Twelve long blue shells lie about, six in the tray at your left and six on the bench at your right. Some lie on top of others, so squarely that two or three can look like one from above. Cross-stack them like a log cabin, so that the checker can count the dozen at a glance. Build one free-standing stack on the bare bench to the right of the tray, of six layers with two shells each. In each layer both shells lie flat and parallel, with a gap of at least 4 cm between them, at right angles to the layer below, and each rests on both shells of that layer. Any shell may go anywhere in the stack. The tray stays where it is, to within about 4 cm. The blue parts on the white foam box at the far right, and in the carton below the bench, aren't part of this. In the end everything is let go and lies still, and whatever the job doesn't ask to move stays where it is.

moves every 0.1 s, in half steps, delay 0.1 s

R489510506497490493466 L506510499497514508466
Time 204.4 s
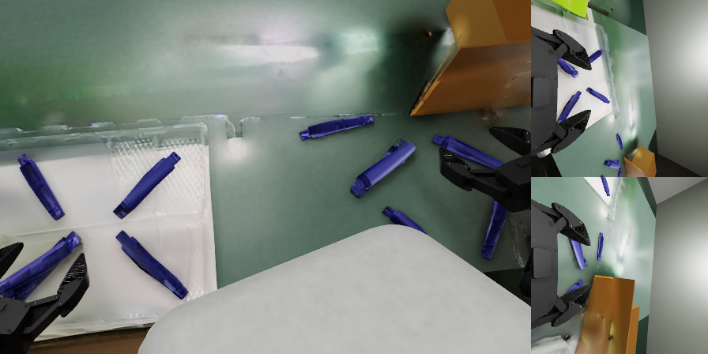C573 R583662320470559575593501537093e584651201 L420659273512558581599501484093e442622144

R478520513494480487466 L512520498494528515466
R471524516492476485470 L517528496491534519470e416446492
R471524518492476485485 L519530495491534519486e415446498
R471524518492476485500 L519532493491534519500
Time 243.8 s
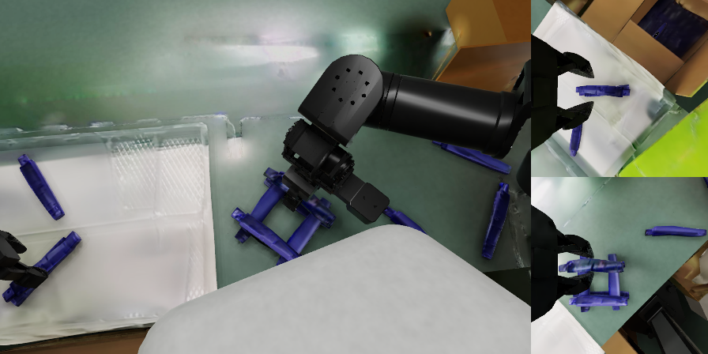C573 R519700301501600500436501423037e586609288 L391698268501600501428500570057e379586207

R494504497500494500490 L489506492500504500500
R494502497500494500490 L491506495500504500500
R496502497 L497506492
L499504494
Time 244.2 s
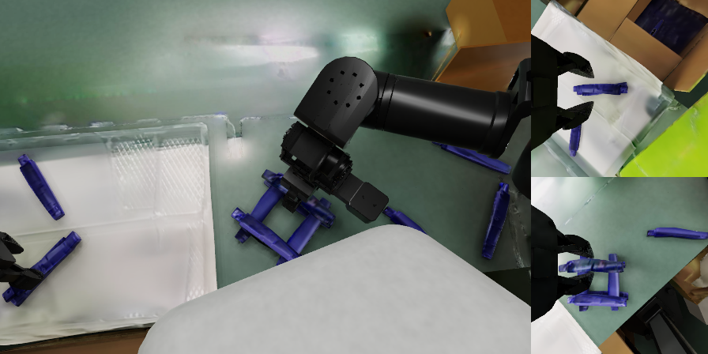C573 R519701301501600501439501421037e585609288 L389698268501600502430499572057e379586205

L499502496
L499502496
L499502496
hold
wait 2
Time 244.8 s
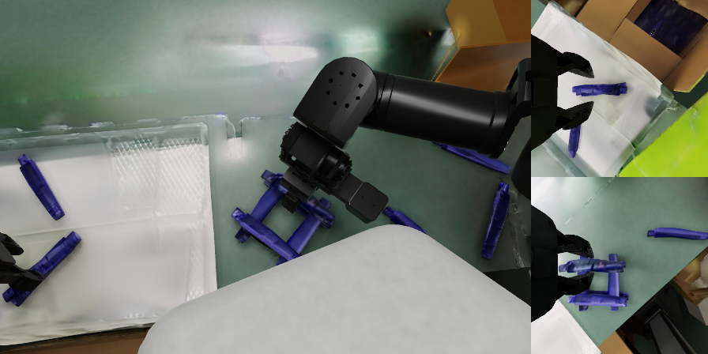C573 R518701301501600501439501421037e585609288 L389699267501600501430500572057e379586205

hold
R500514500 L502522500
R500528500 L502544500
R501532496 L503548496498498500500
R499528496 L501544496
R498520498 L498530498
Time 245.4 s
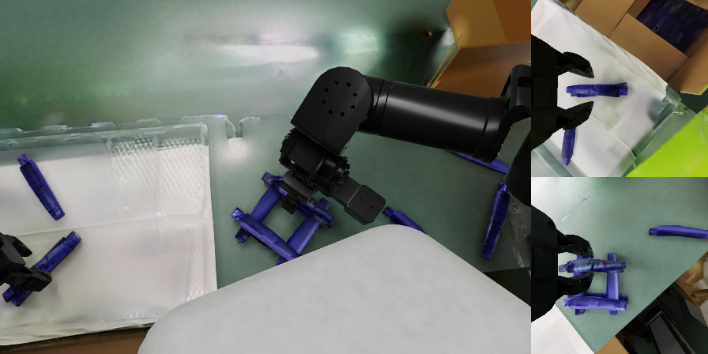C573 R519705301501600501439501420037e584611288 L390706267501600502429500571057e379586210

R498512498 L498518498
R498504498498502502520 L500508500500500500460
R498502498498502502520 L502502500500500500460
R500500500500500500518 L500500500500500500460
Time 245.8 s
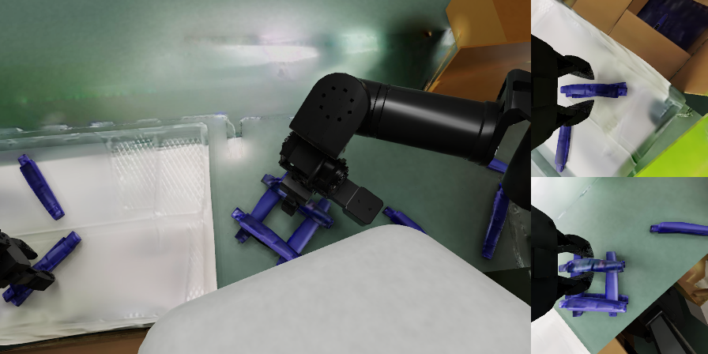C573 R518708301500600500439500421048e583612287 L390710267501600501429500571031e379586213

R502500500500500500509 L500500500500500500469
L500500500500500500470
L500500500500500500470
hold
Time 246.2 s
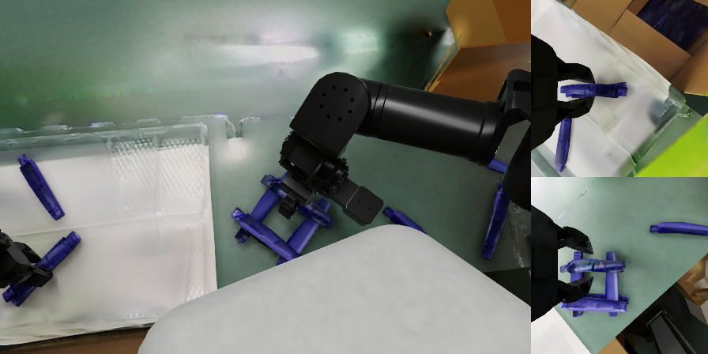C573 R519708301500600500439500421056e584612287 L390710267501600501429500571031e379586212

hold
R500482498 L502482500
R500464498 L502464500
R514464502 L528458514
R526472500 L551462524502498500490
R537484495502502498500 L569474528
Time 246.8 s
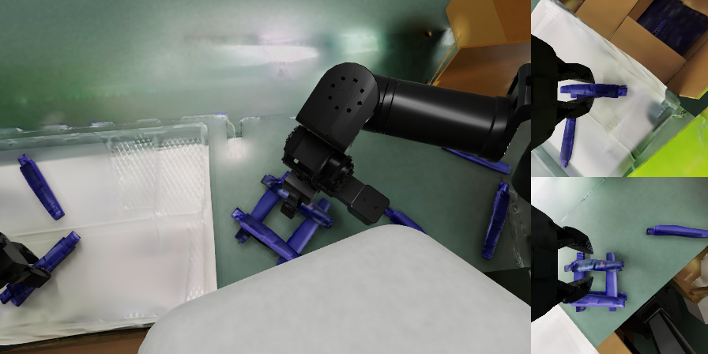C573 R520702300500600499439500421056e586610287 L393704267501600500428501570031e379585211

R537488493 L569482528
R540494490500502500500 L571490524500500500490
R540498488 L569492524
R540500488500504500500 L569494526
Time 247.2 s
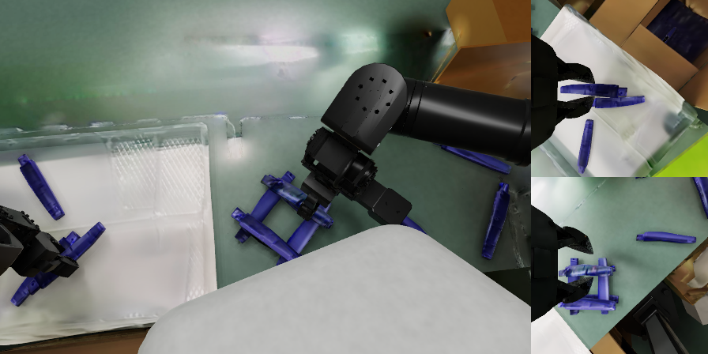C573 R528700298501600500438501422056e594609285 L407701271501600500427501569031e380583222

R538500487 L569494524502500502490
R538500487 L569494524502498500490
R540500490 L571494524
R540502488500502500500 L569494526
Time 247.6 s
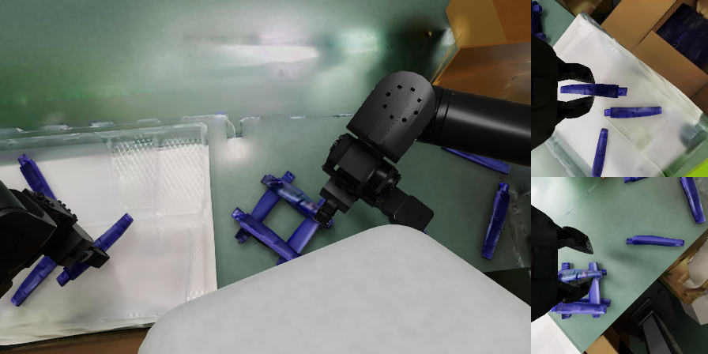C573 R536701296501600500437501423056e602608282 L421700275501600501426500568031e384582234

R540502488 L571494524500500500490
R538500487500504502500 L571494524
R538500487 L573494527500498500490
R540500488 L573494525
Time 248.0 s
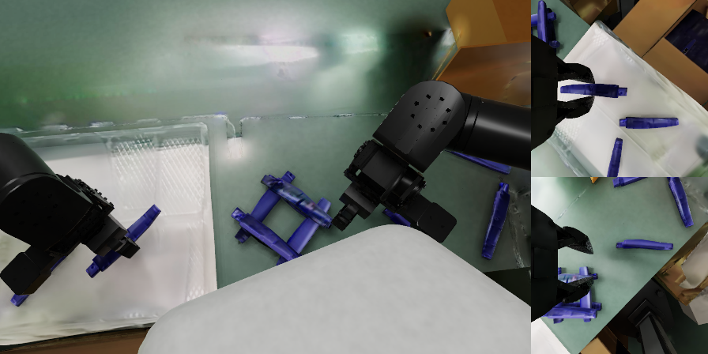C573 R544701294500600500435501424056e609607278 L435699279501600500425500567031e389582245

R540500488e531484482 L571494524
R540500490500502500500 L572494522502500500490
R540500490 L573494525
R540500490500504500500 L574496523500498500490
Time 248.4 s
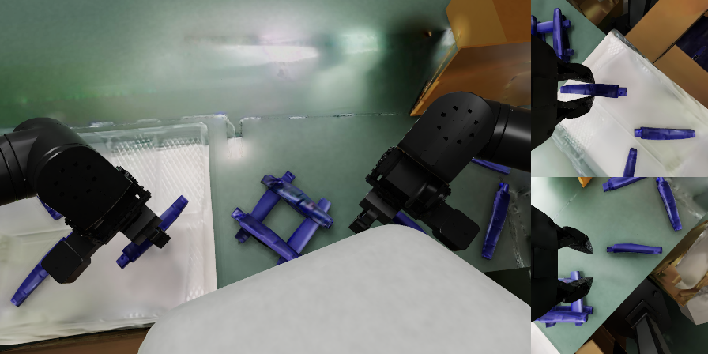C573 R552701292500600500435500424056e616605273 L449698283500600501424500565031e397582256

R540500488 L573496525
R540500488 L573494525
R540500488 L574494523502498498490
R538500487500502500500 L574494523
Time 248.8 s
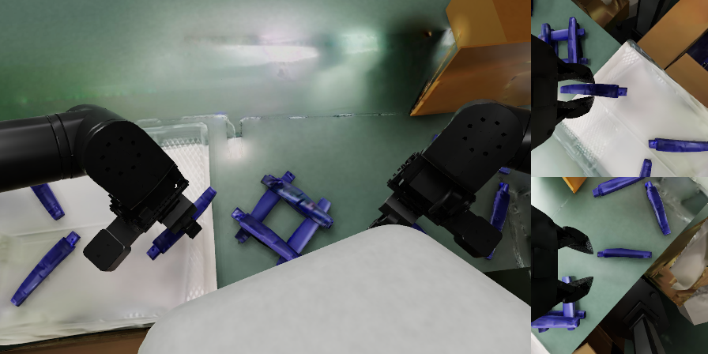C573 R560701289500600500433500425056e622602268 L463697288500600501423500564031e407583265

R538500489 L574494523e559494541
R540502488500504500500 L576494523500500500490e565492540
R540502488 L571494524
R540500488 L569494524502498500490
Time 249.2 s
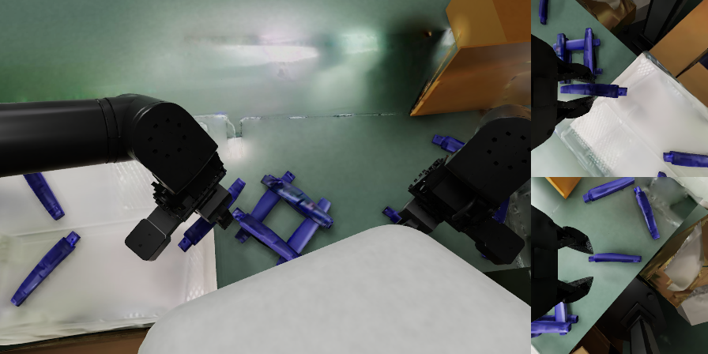C573 R569701287500600500432500427056e627600263 L477696291501600500422500563031e418582272

R538500489 L572494522
R523500493500502500500 L547496513
R519502493 L541496512500498500490
R519502493 L540498514
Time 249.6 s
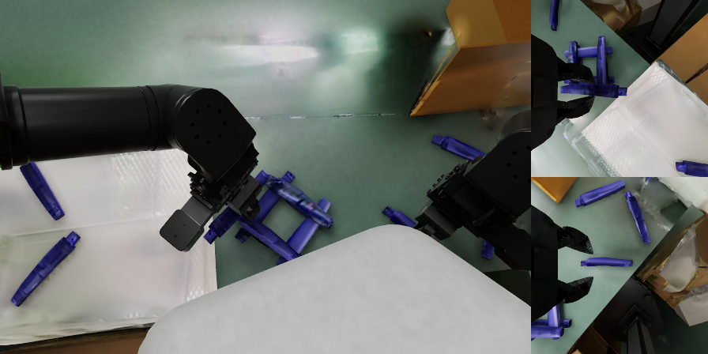C573 R575702285500600500431500427056e631597258 L488695295501600501422500562031e427583277

R523502493 L546498515
R515500494 L531498509
R511504495500502500500 L525500506
R507506497 L523504505
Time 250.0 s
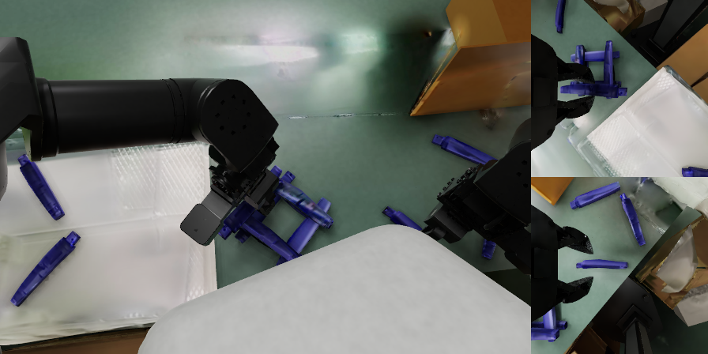C573 R579702284500600500431500428056e633596255 L495695297500600501421500562031e433584279

R507506497 L523504505e510524501
R507506497 L518504505e504526499
R507506497 L516504502
R505506497 L514502504
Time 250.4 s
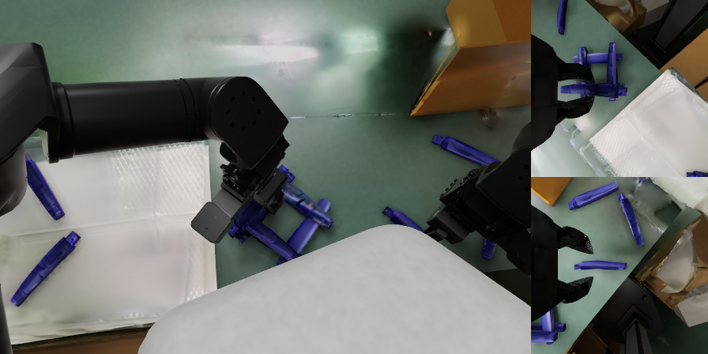C573 R580703284500600501431501428056e633595254 L498696298500600501421500561031e436587279

R505506497 L514502502500498500490
R505504497 L514502502
R505504497 L514502502
R503502496 L508500501e498516498
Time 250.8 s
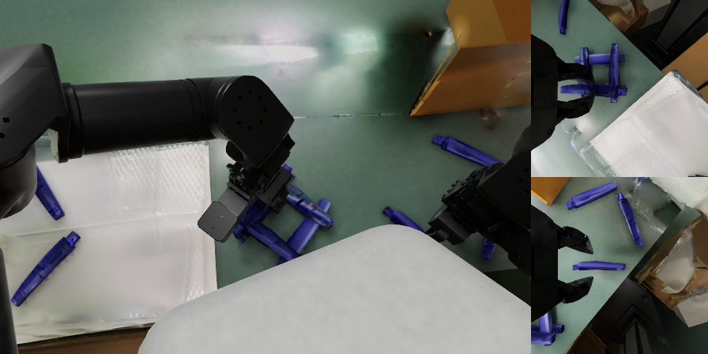C573 R581704284500600501431501428056e634595254 L500697298500600501420499561031e437588279

R501502496 L506498501e494516497
hold
hold
hold
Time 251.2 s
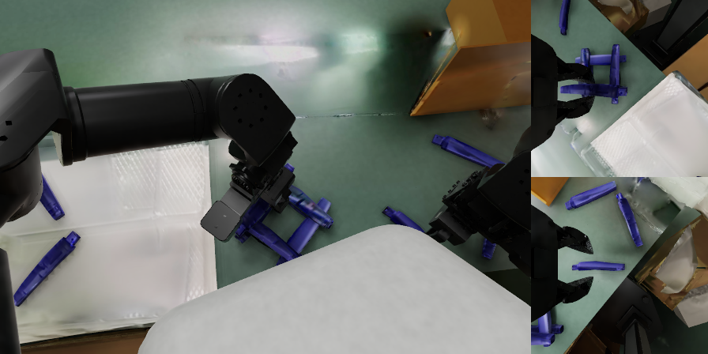C573 R581704284500600500431501428056e634595254 L501697298500600501420500560031e437590279

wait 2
R498522500 L500514500
R498544500 L500528500
R501550496 L501534496
R501544496 L500530498
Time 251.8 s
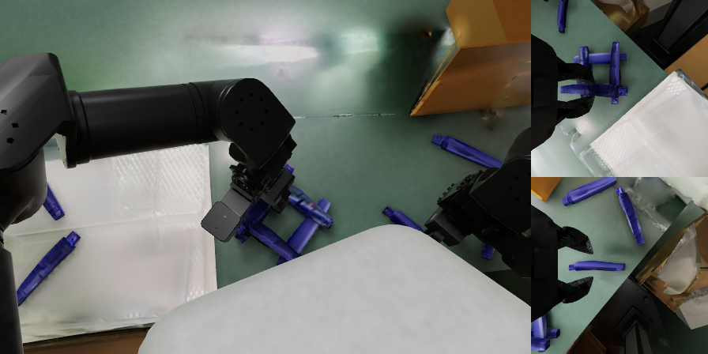C573 R581709284500600501431501428056e633597254 L501700299500600501421500561031e438592279

R500530498 L500520498
R500520498 L502514498e497524495
R502508500500502500460 L502508498500500498520e495520495
R500504500500502500460 L503502496498500498520
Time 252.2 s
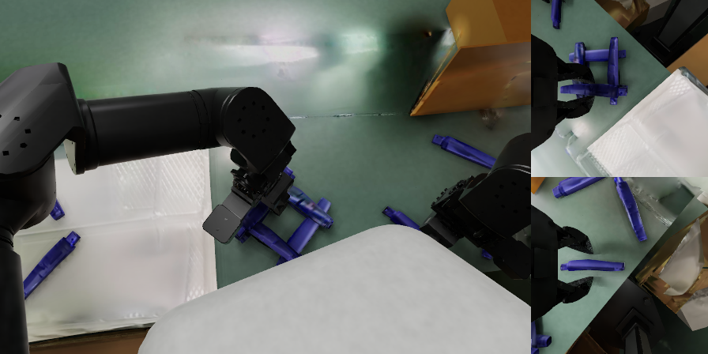C573 R581714284500600500431500428053e632600255 L500704299500600501421499561031e438595278

R502500500500502498460 L502498500500500500518
R502500500500500498470 L502498500500500500508
R502500500498500500471
R502502502500500500471
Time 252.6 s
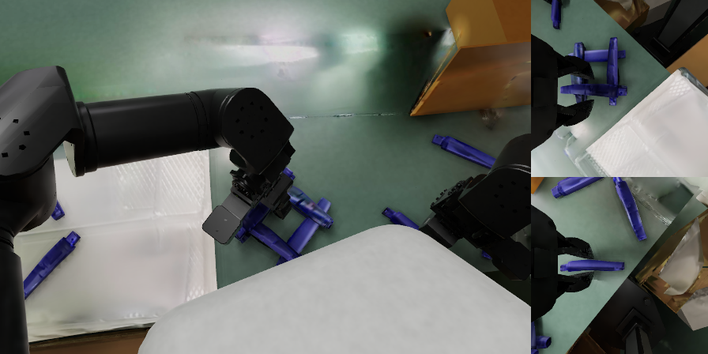C573 R581715283500600500430500428030e632600255 L500704298500600501421500561049e438596278

R500500502
hold
R500482500 L500482500
R500464500 L500464500
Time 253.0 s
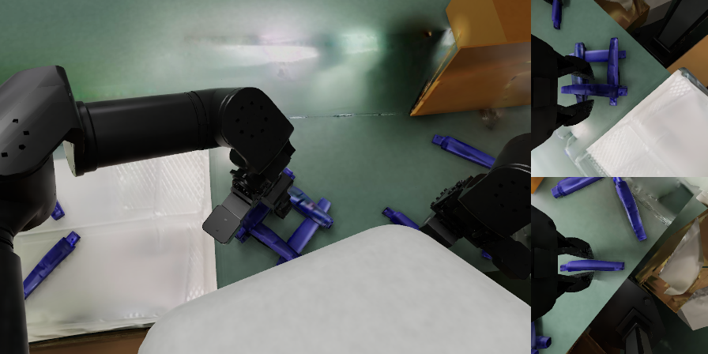C573 R581714283501600500430500428030e632600255 L501703298501600501420500561050e437595278

R487458506500510500490 L475462494
R474464510502520500490 L449470487
R466476509502526502490 L430484482500500500509
R465482507502526500490 L428494480500502500509
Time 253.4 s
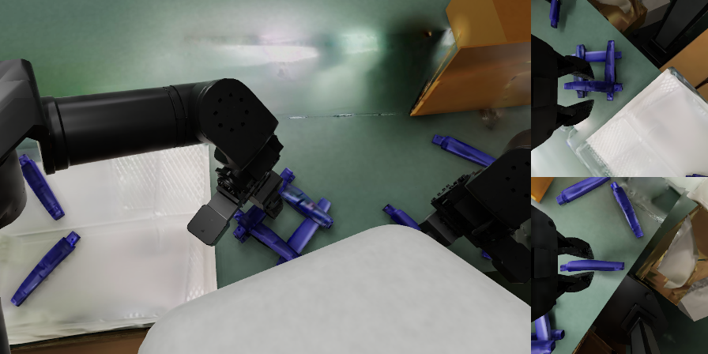C573 R578708283501600500424500435030e632598255 L494697297501600501420500561050e430592277

R463486505500524500490 L426500477500502500507
R460488500500524502490 L426502477
R464492499500524500490 L426504477
R462492497500524500490 L426504477
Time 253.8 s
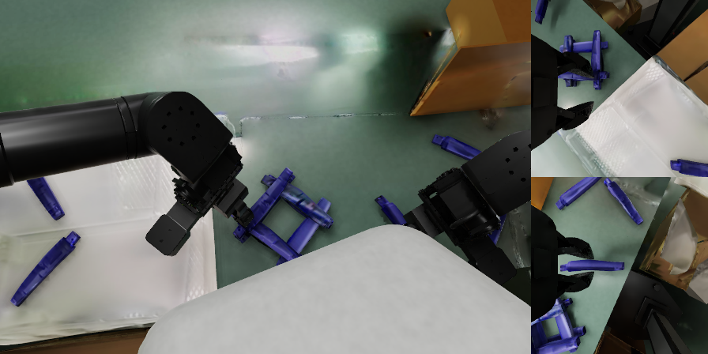C573 R570705284501600500413501451030e631600257 L480697293501600502421500561058e417590271

R458492494498524502490 L424504477
R458492494498524502490 L424502477
R460492496500524500490 L427502475
R458492496500524500490 L427502475
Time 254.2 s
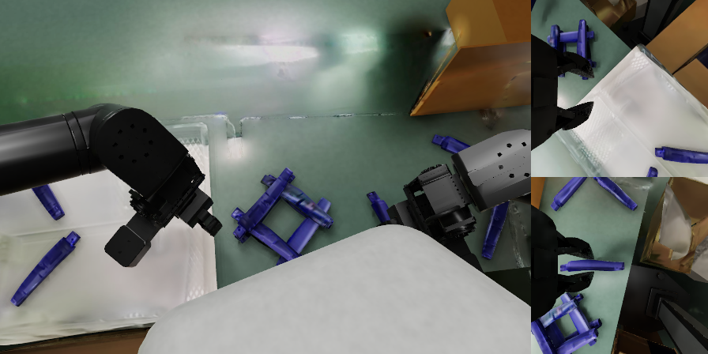C573 R563703284501600500405501468030e629602258 L466698289501600502421500561058e406589264

R458490496500522502490e490526501 L426502477
R458490496500522502490e490526501 L426502477500502502500
R458492496500524502490 L426504477
R456490496498524502490 L429504476
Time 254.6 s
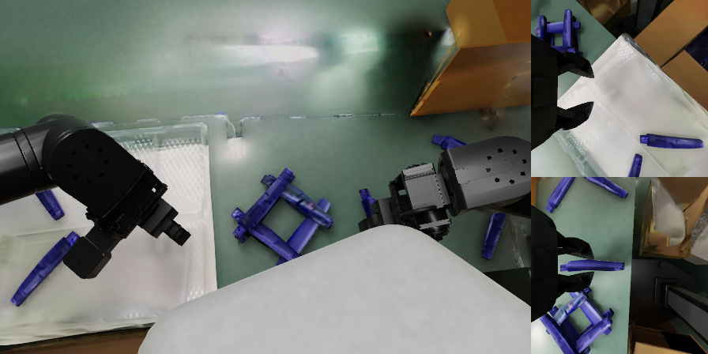C573 R555702284501600500401501485030e627606258 L452698285501600502422500562058e397588255

R456490496498524500490 L426502477
R458490498500524500490 L428502478
R456490496500524502490 L426502477
R458490496500524502490 L427502475
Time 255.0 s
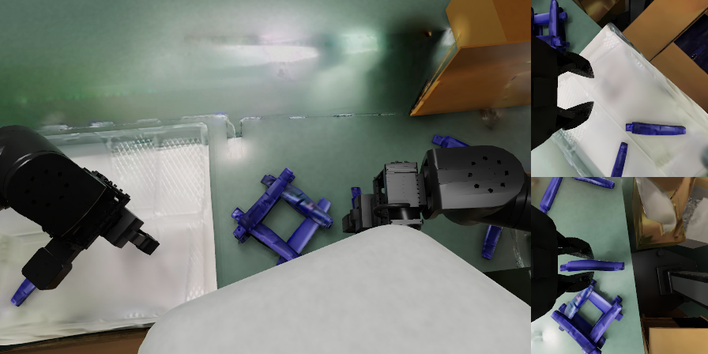C573 R547700284501600500400501503030e624611260 L437699281501600502422499562058e390587245

R456490496500524502490 L427502475
R456490496500522502490 L429502476
R458490498500522502490 L429502476498500500500
R458490498500524500490 L428502478
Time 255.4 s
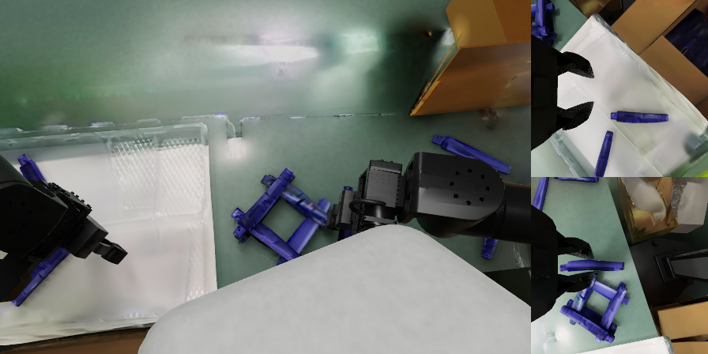C573 R539699284501600500402501521030e620616262 L423699277501600502422500562058e384586234

R458490498500524500490 L426504477
R456490496500524502490 L427504475
R458490496500524502490 L429502474
R456490496500522502490 L431502474500500500500
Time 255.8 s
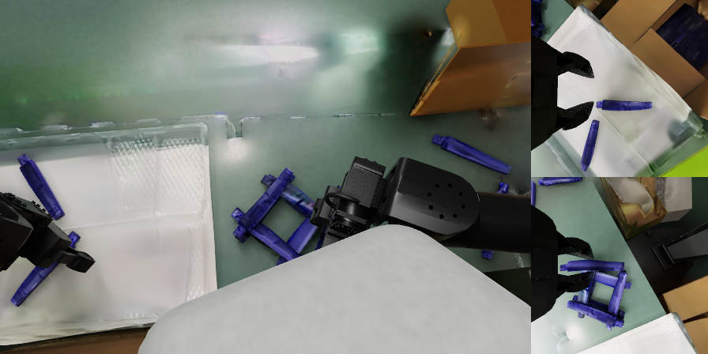C573 R531697284501600500408501539030e614622263 L409699274501600501422500563058e381585223

R472494498500512502490 L458502482
R476496499500512502490e481500520 L466504485
R480496501500516500490e478498523 L463502489
R474492500500512500490 L458504486
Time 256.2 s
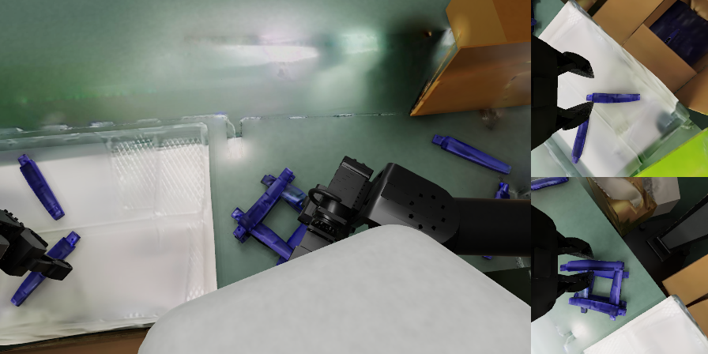C573 R526696284500600499413501550030e608625265 L399700271501600501423500563058e379585215

R482494499500508500490 L471502490
R488500502500508500490 L477506493
R492504501500508500490e490492517 L479508493
R492506499500506500490e491488519 L479510491
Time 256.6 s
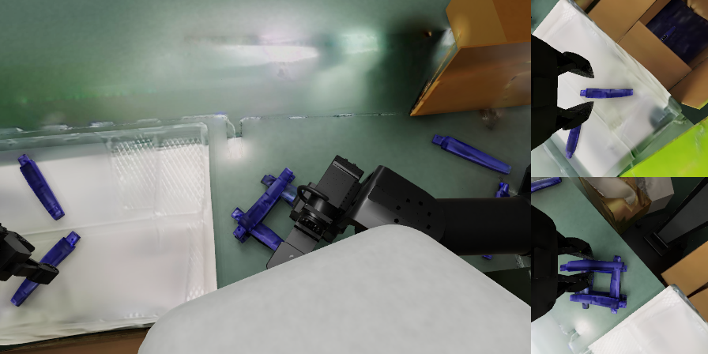C573 R522696283500600499417501556030e605626268 L394700269501600502422500563058e379585211

R493502503502504500490 L485510492
R494500501 L487508492
R496500501500504500490 L489506492
R494502501500506500490e492488517 L489506492
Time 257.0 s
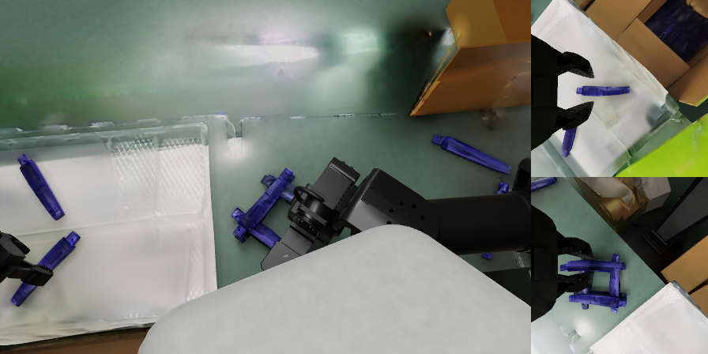C573 R521697283500600499419500558030e603625270 L391702268501600502422500563058e379586210

R496502501e491484521 L489506494498502502500
R495500503502502500490 L487506494
R495498503 L493506495
R496498501 L497504495
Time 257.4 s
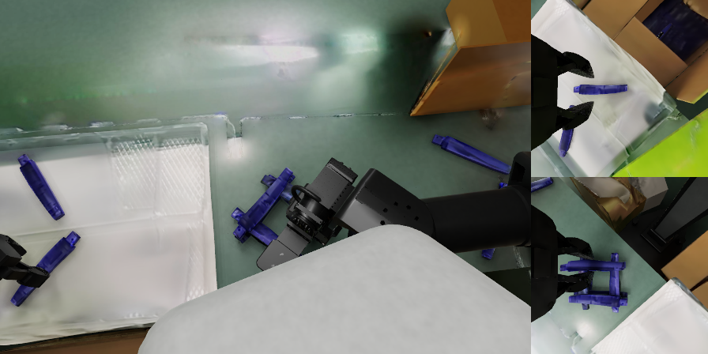C573 R520697283500600499421501561030e602624272 L389702268501600501423500564058e379586209

L499502496
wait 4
R500512500 L498524498
R500526500 L498544498
R503536496 L501550496
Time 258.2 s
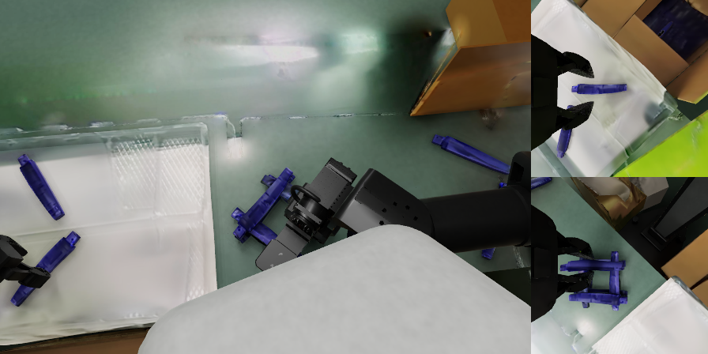C573 R520698284499600500421499561030e602624272 L389705268501600501423500564058e379586210

R503534494 L499544496
R503524494e495496505 L498530498
R503516496e497492510 L500520498
R504506503500500498520 L502508500500500500460
